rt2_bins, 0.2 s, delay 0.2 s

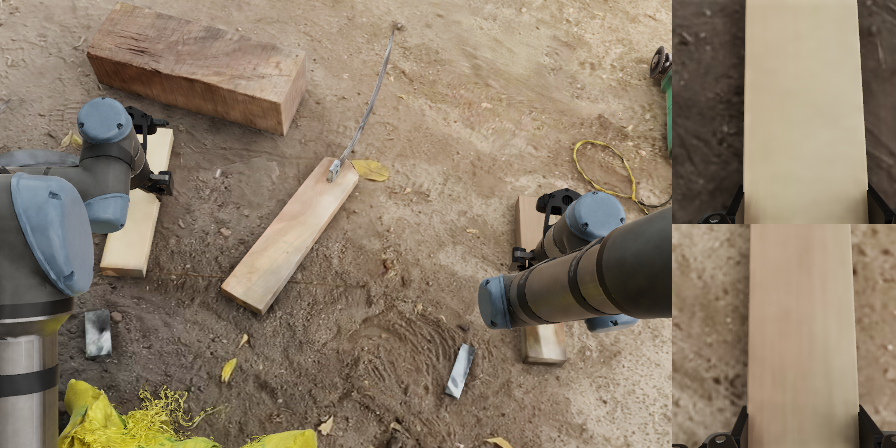R 596 -478 32, 23 -8 -97, -14 -99 4, 68. L 771 262 19, 23 1 -97, -7 -100 -2, 75. Camera -18 -7 1160, 54 -8 -84, -4 -100 7

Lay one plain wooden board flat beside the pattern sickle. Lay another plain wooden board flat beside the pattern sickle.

0 128 128 133 128 128 128 175 127 128 130 128 128 128 155
